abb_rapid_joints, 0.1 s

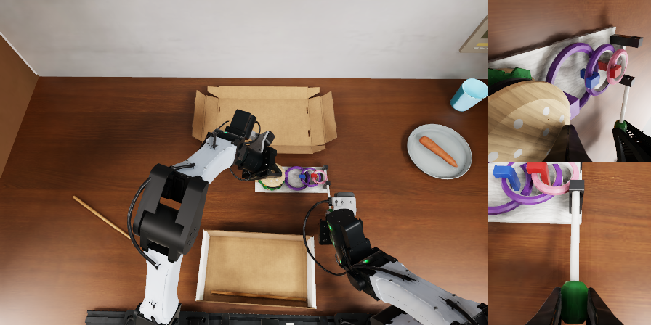R joints 28 74 16 10 19 19, 275 -165 39, 70 1 -71, 3 -100 1, 18. L joints -20 125 86 -33 43 -26, 387 -24 58, -5 -73 -68, -2 -68 73, 0. Camera 42 55 868, 42 2 -91, 2 -100 -1
T_ROB_R: MoveAbsJ [28.0,74.5,15.5,10.5,19.0,19.1], vmax, fine, tool0;
T_ROB_R: g_MoveTo 17.9;
T_ROB_L: MoveAbsJ [-20.3,125.0,85.7,-32.9,43.3,-25.6], vmax, fine, tool0;
T_ROB_L: g_MoveTo 0.0;

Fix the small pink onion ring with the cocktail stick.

T_ROB_R: MoveAbsJ [26.7,76.7,17.0,11.7,17.9,18.1], vmax, fine, tool0;
T_ROB_R: g_MoveTo 15.9;
T_ROB_L: MoveAbsJ [-19.4,125.5,85.6,-33.4,40.4,-25.3], vmax, fine, tool0;
